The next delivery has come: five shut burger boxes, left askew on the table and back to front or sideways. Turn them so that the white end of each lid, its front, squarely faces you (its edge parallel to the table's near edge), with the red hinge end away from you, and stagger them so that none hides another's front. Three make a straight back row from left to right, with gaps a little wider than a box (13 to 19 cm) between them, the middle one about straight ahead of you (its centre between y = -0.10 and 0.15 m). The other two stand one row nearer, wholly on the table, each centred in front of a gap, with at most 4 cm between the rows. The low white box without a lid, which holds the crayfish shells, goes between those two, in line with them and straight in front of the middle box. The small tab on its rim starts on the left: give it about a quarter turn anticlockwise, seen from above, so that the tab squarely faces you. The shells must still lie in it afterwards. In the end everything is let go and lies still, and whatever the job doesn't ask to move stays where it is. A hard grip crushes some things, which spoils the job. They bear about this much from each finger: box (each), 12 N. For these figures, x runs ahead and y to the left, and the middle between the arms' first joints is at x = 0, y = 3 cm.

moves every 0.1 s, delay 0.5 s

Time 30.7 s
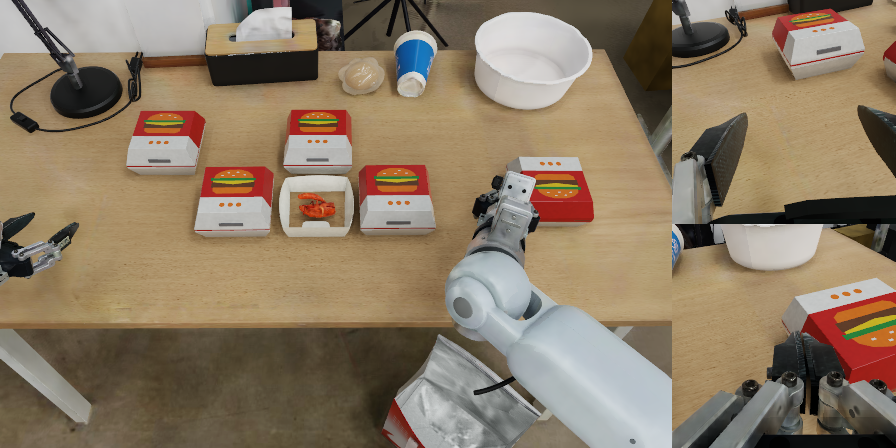C554 R573666393537535586592500461003e603637258 L392664372526536590596499473070e363649215

R503508498498500501500
R506516497496500502500
R506522497494500503500
R504525498494500503500 Le508486497
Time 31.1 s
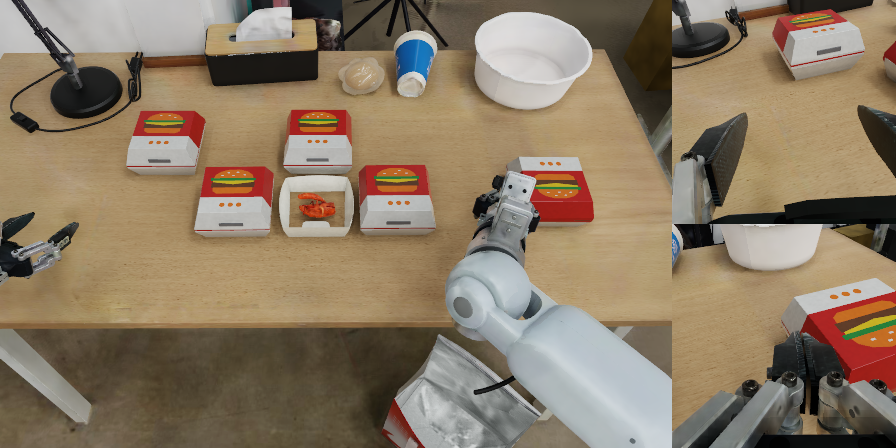C554 R574666393537535586592500461003e603637258 L392663372526536590596499473070e364648215

R508519500496500501500 Le509483497
R511514500 L498501500
R517507492e515512491
R519505485499499500500e521514483
R523503483 Le510484497
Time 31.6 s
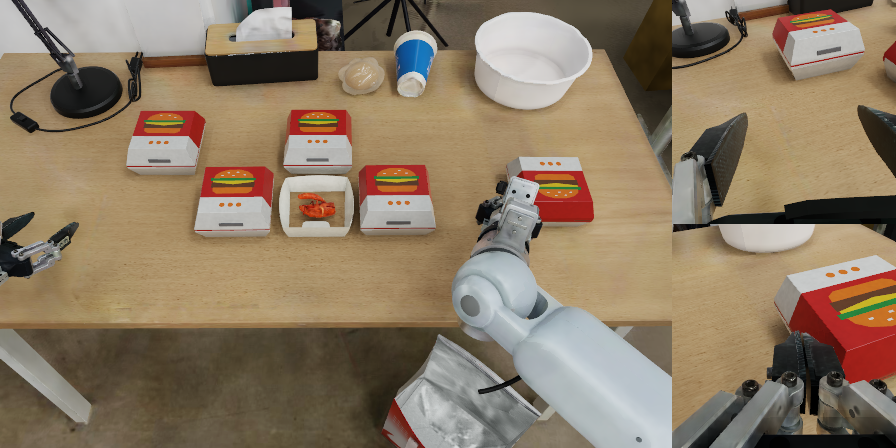C554 R575672392536541584592500461003e605639257 L392663372526536590596499473070e364648215

R527500483500498500500 Le511483497
R531500487
R533502490500499500500
R533501495500498500500
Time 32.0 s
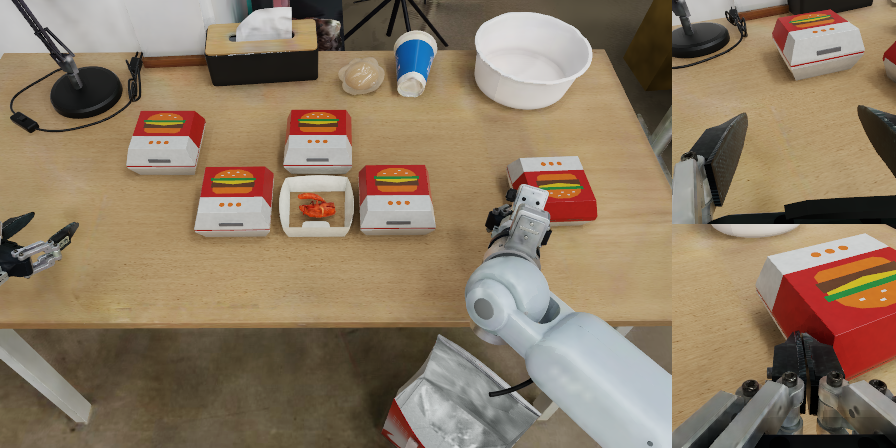C554 R581677390536543583592500461003e609642255 L392663372526536590596499473070e366644214

R534502499
R535501505500499501500 Le508488498
R534500508 Le508489498
R535500512499500500500
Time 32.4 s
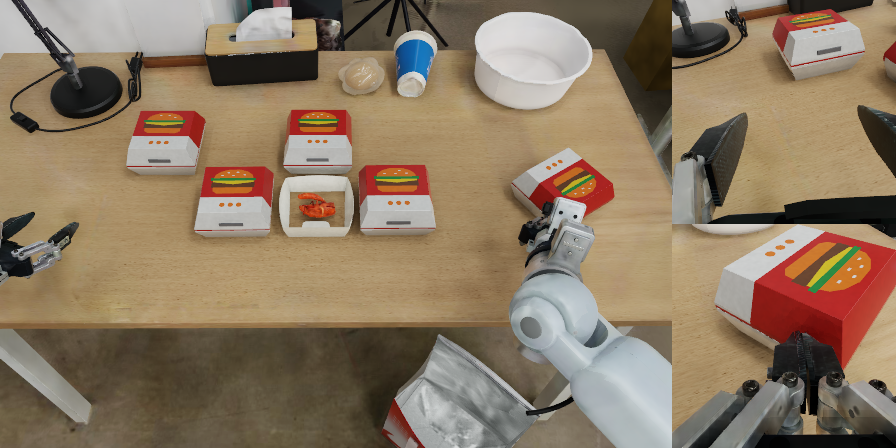C554 R592677385534543584593500463003e617648247 L392663373526536590596499473070e368641214

R531501516499499500500
R529503521500499500500
R526503523
R522504526499499500500
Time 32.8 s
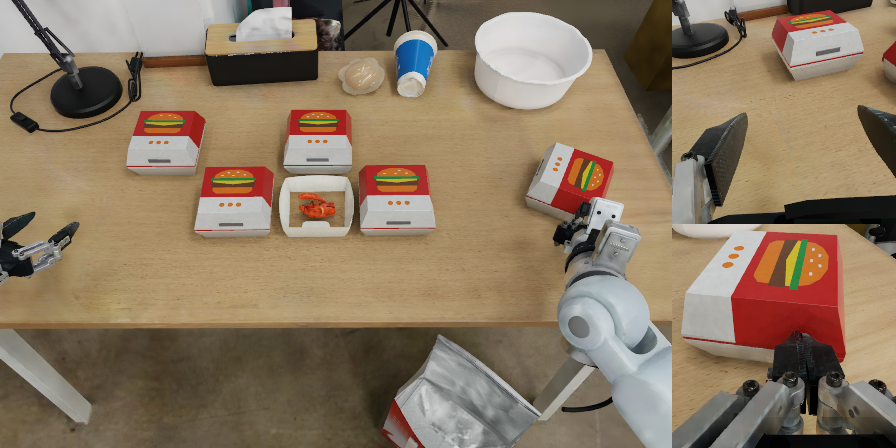C554 R605677386531543585594500466003e622654242 L392663373526536590596499473070e369639214

R519502529
R515502529499499500500e484487523
R510502529e483488523
R507502523
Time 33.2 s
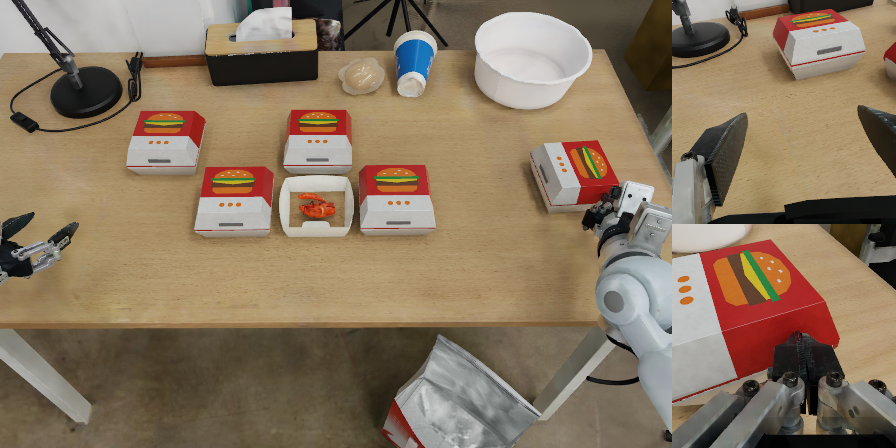C554 R617676394529543586595500468003e622654244 L392663372526536590596499473070e369639214

R504503517
R501501513500499500500
R499500511
R499500506
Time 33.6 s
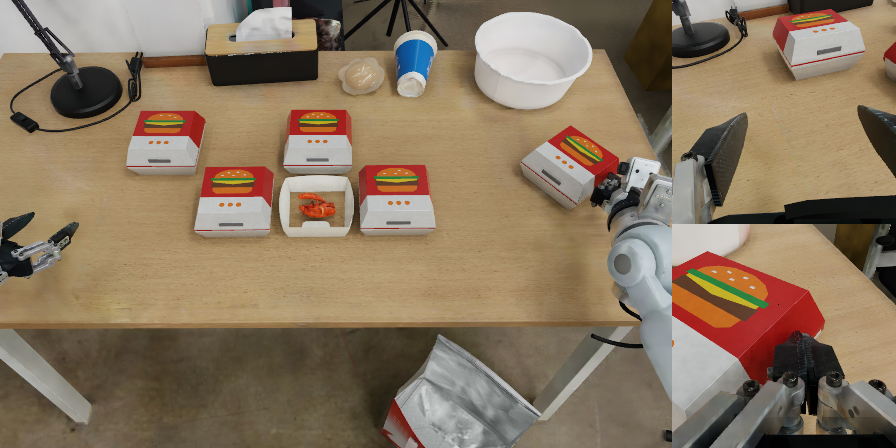C554 R622676407527543586595500470003e617651252 L392663372526536590596499473070e370638214

R498500502
R498500500
R498500500
R498500500
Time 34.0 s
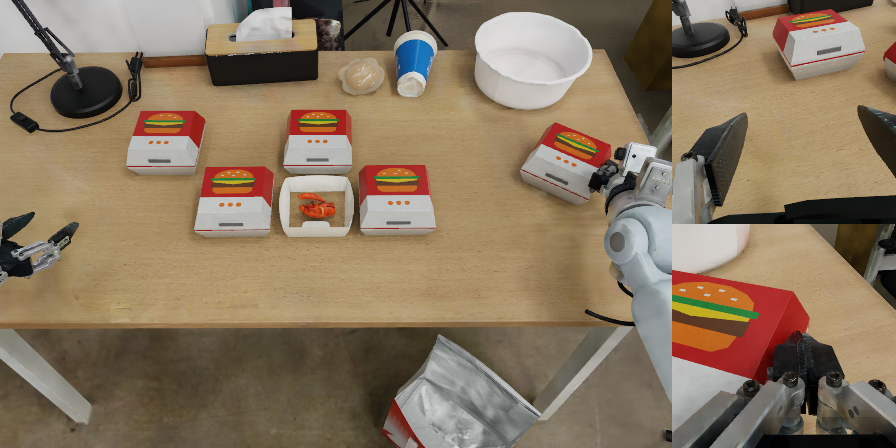C554 R623677413527543586596500470003e612650258 L392663372526536590596499473070e370638214

R498500500
R498500500
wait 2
R493500506500498500500
R488500512500497500500
R482501517500494500500
R478502520500491500500
R478501520500490499500
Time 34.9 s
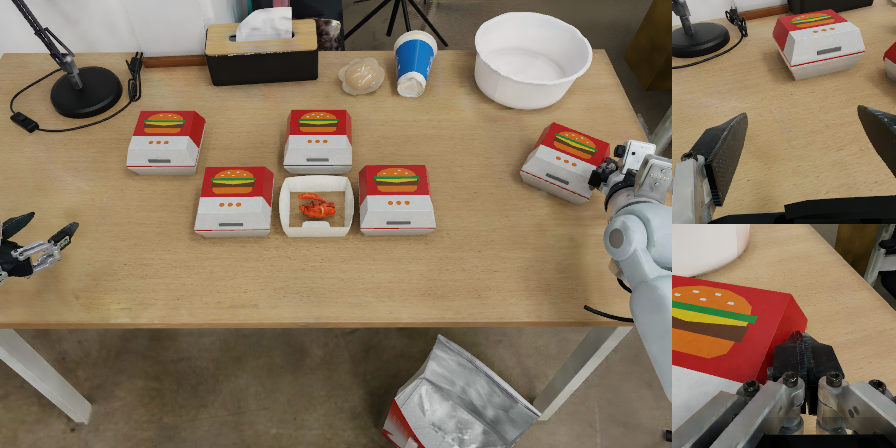C554 R623677414527543586596500471003e611650259 L392663372526536590596499473070e370638214

R478500519500491499500
R478501518500491500500e485496515
R476501518500490500500e485496515
R478502516500491499500
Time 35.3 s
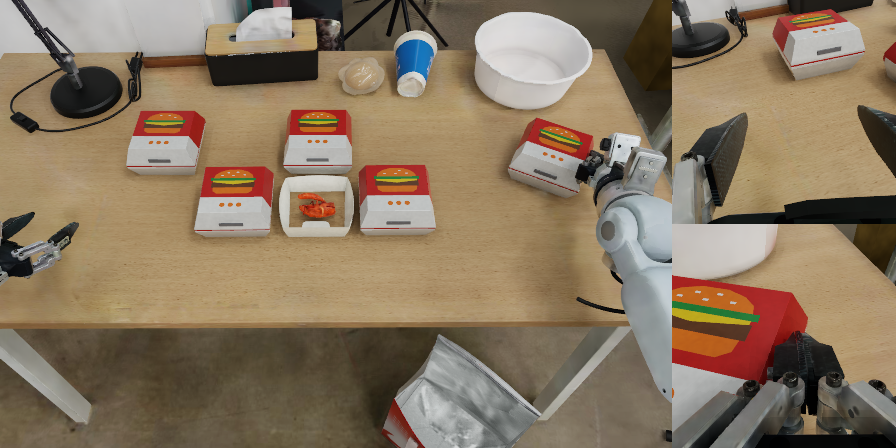C554 R616677420519543588598501478003e609649263 L392663372526536590596499473070e370638214

R479502515500491499500
R476503514499491499500
R474503513499491499500
R473501512500490499500
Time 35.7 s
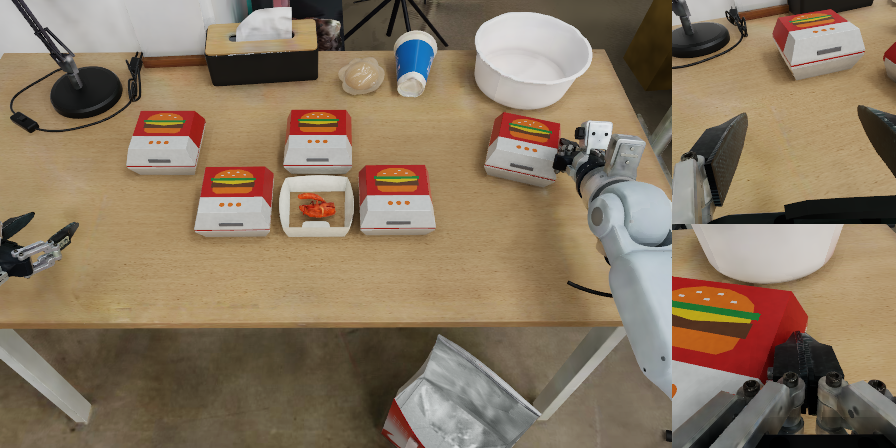C554 R603676427504543590600501495002e603649268 L392663372526536590596499473070e370638214

R475501511500491500500
R481501508500493500500
R485501506500495499500
R491501504500497499500
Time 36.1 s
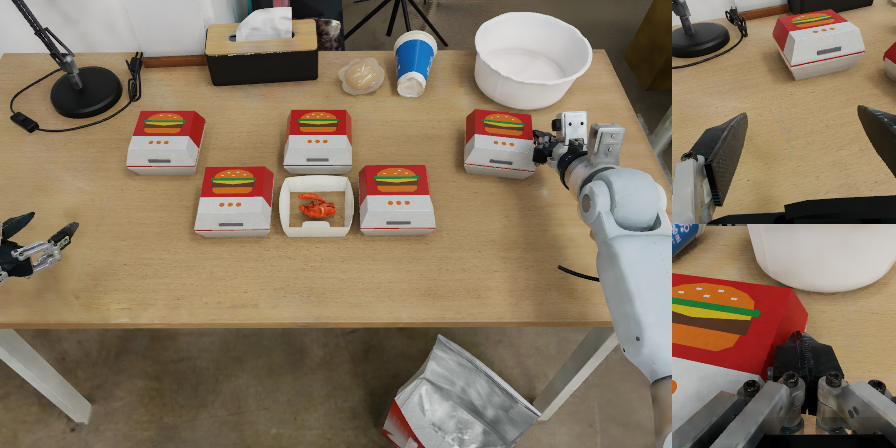C554 R592677433491544590600500509002e598649274 L392663372526536590596499473070e370638214

R492501503
R500493501502499500500
R505484500504499501500e498494498
R515472490504501501540e505486487
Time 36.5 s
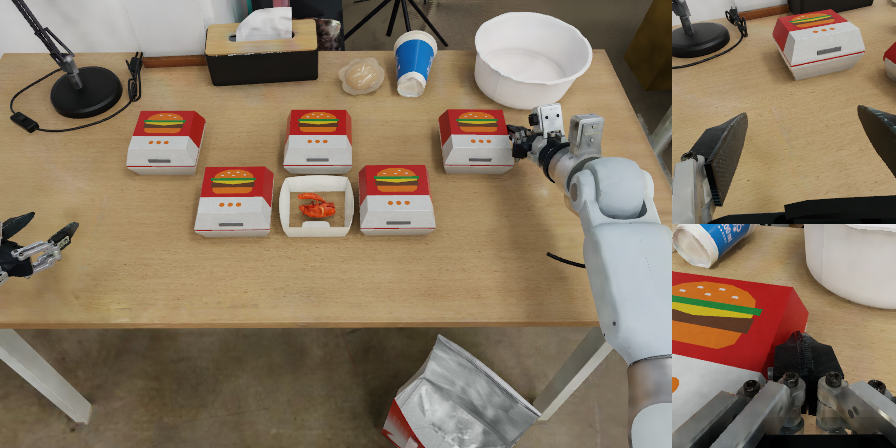C554 R581677436480544588597500522002e593650279 L392663372526536590596499473070e370638214

R522463481504502499540
R519469459503500500540
R515484440501500500539
R512493432501499500527
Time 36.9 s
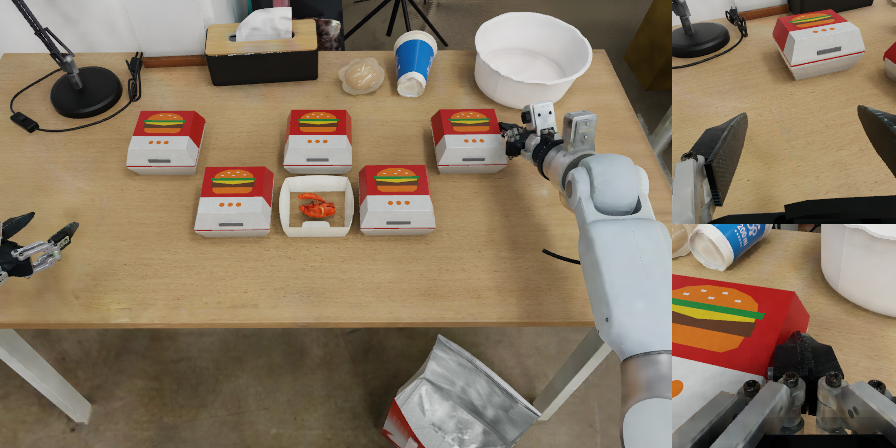C554 R577675436476542587597501526002e593650279 L392663372526536590596499473070e370638214

R506498432501498500514
R509500433
R509499435501498500500 Le503496499
R508499443 Le503496499
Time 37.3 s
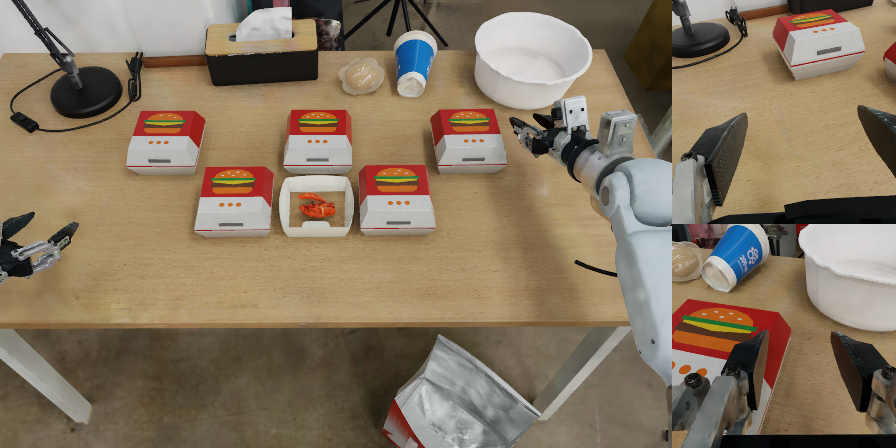C554 R585663424477538590597500525050e600644267 L392663372526536590596499473070e370638214

R508502450e519523454
R505504461e513519463
R506505468
R505506479501500500500
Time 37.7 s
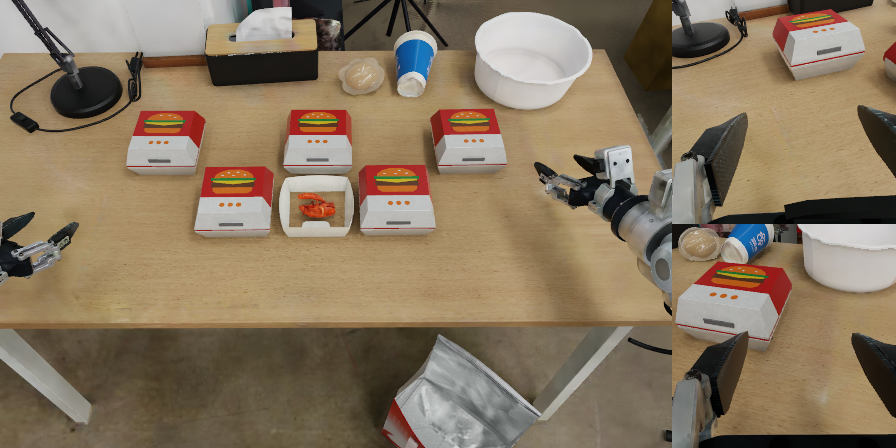C554 R591661397476537590597500526069e618646240 L392663373526536590596499473070e370638214

R504503487
R503503494e498494490
R503501499e495487493
R504501500
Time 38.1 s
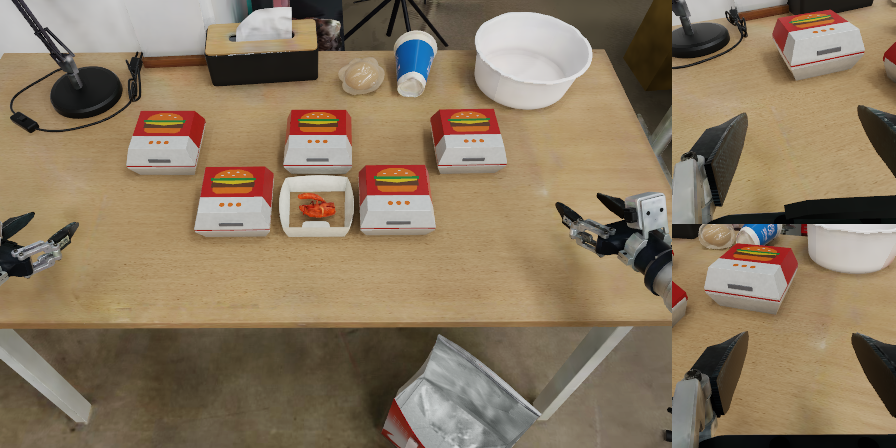C554 R594662378474536590596500527069e627655223 L392663372526536590596499473070e370637214

R504502500
R503500500
R502500500
hold
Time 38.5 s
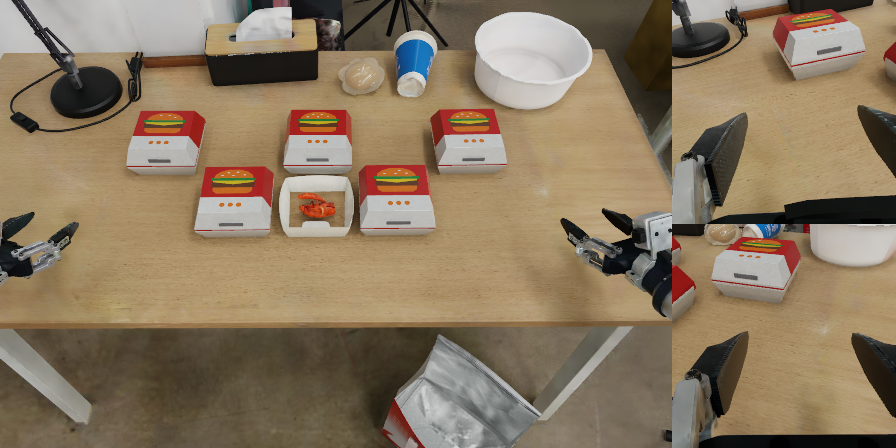C554 R594663373474535590596500528069e629660218 L392663372526536590596499473070e371637214

hold
hold
hold
hold
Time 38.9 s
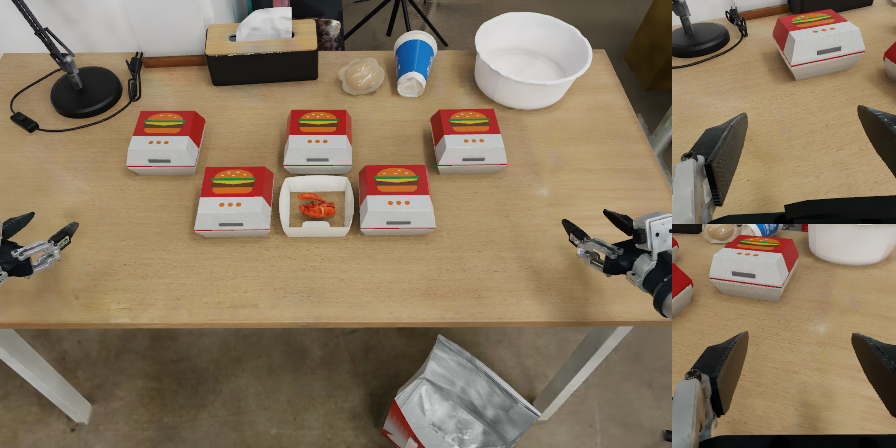C554 R595663373474535590596500528069e628658218 L392663372526536590596499473070e371637214

hold
hold
hold
hold
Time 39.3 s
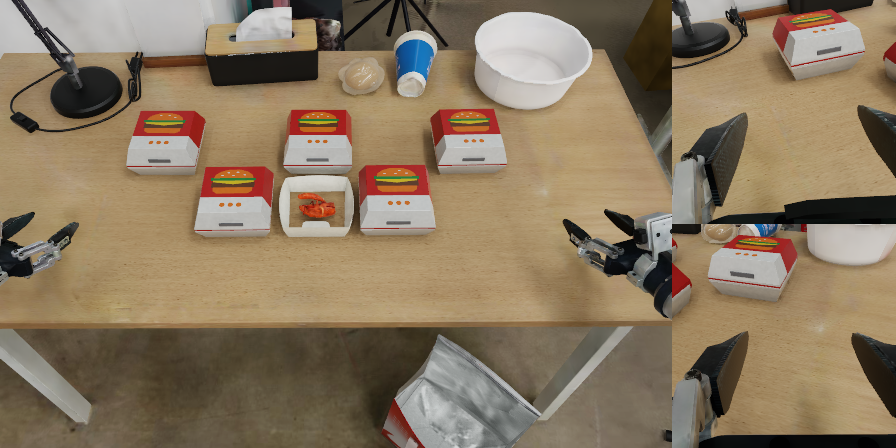C554 R595663373474535590596500527069e628658218 L392663372526536590596499473070e371637214

hold
hold
hold
hold
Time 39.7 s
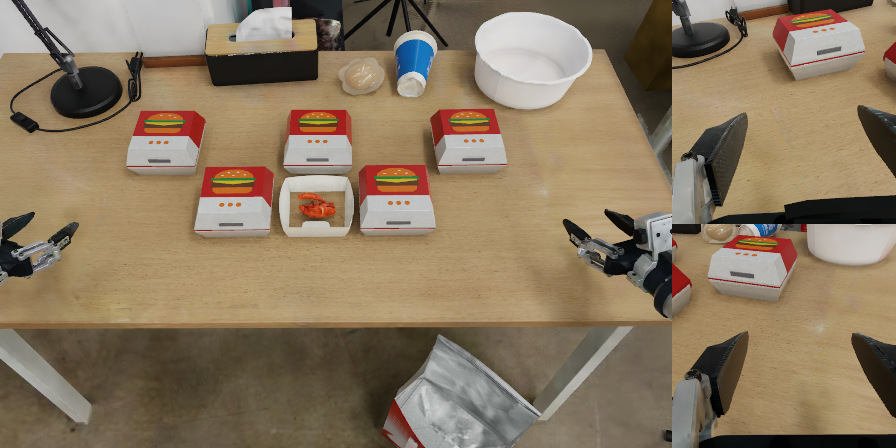C554 R595663373474535590596500527069e628658218 L392663372526536590596499473070e371637214

hold
hold
hold
hold
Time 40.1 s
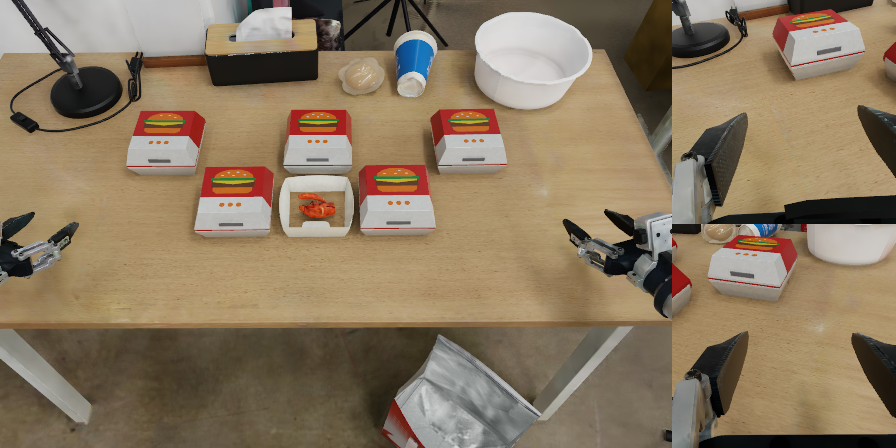C554 R595663373474535590596500527069e628658218 L392663372526536590596499473070e371637214

done
